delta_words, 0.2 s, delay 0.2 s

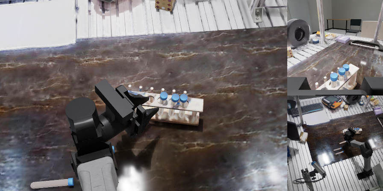R 17 697 376, 77 9 63, 63 2 -78, 33. Camera 805, 0 86 50, 100 0 0

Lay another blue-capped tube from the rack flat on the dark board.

R up 10 away 8 tipaway 1 cw 2 tipright 3 open 1
